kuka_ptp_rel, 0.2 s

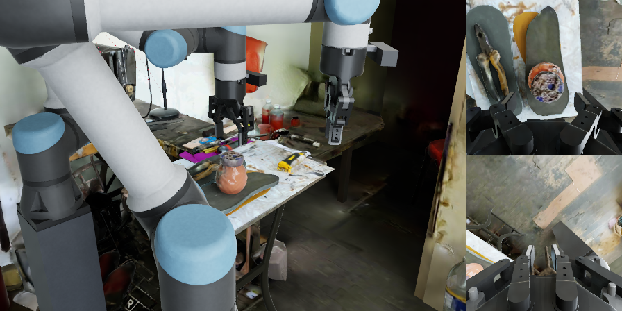R joints -204 -116 117 -88 -90 19, 322 -304 304, -4 1 -100, -68 -73 1, 26. L joints -233 -91 118 -116 -90 -54, 369 32 181, 0 0 -100, 0 -100 0, 80. Camera -329 -755 596, 61 68 -40, 74 -67 0

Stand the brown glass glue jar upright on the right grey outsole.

END
